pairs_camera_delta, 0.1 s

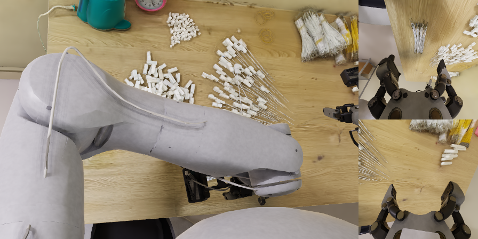R 447 -40 939, -9 -28 96, 97 -25 2, 121. L 114 109 777, -11 20 97, -21 -96 18, 99. Camera 857, 28 -23 -93

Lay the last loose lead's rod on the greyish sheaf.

done
